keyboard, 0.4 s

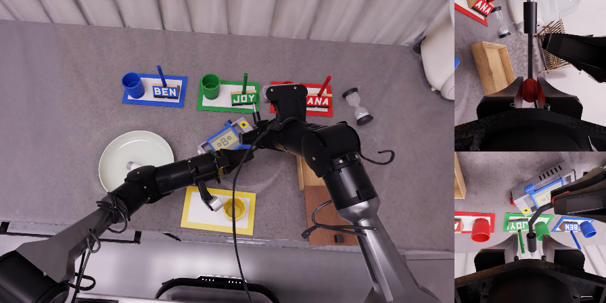R 86 566 264, -28 82 49, -96 -20 -21, 35. L 46 603 220, 94 12 33, 21 -95 -25, 15. Camera 762, 1 94 35, 100 -1 0

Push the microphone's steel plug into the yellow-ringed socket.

R> d39 r6 s31 i2 e6 l1 L> a3 r8 w10 k7 q5 l7 x15
